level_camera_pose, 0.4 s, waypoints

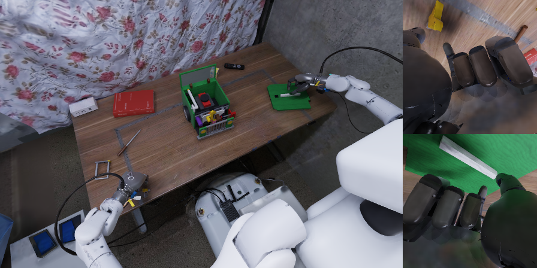R 527 889 825, -24 97 -3, 8 -2 -100, 22, tips -61 -145 231, -61 -177 229, -25 -142 141, -5 -144 132, 11 -151 128. L -259 913 251, -2 100 0, -18 -1 98, 31, tips -71 144 216, -72 188 220, -35 149 126, -22 154 116, -3 163 109. Camera 963, 0 86 51, 100 0 0
R632722456476597497508498400022t500500500i500500500m500500500r500500500l500500500 L435728313498600500482499598031t500500500i500500500m500500500r500500500l500500500

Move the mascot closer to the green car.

R638724461478598497506499400025t501499500 L435728313498600500482499598030
